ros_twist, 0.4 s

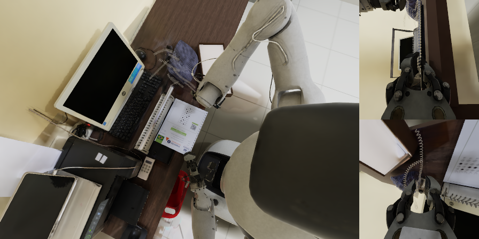R 335 -331 96, 26 -36 -90, 23 92 -31, 23. L 254 -7 24, 62 -78 -1, 1 1 -100, 2. Camera 275 53 960, 10 -23 -97, -92 -39 0

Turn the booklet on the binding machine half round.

right_twist: {linear: {x: 0.007, y: -0.013, z: -0.054}, angular: {x: -0.01, y: 0.01, z: -0.02}}
right_gripper: {position: 0.024}
left_twist: {linear: {x: -0.001, y: 0.003, z: 0.000}, angular: {x: -0.02, y: 0.00, z: 0.00}}
left_gripper: {position: 0.027}
